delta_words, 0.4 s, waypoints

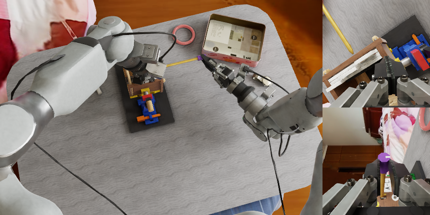R 135 1103 548, -71 0 71, 0 100 -1, 15. L -28 1062 455, 26 96 8, -24 14 -96, 0. Camera 1254, 0 95 33, 100 0 0

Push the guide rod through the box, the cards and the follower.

R left 4 near 2 tipaway 1 cw 1 tipleft 1 close 15 L left 2 down 2 near 2 tipleft 1
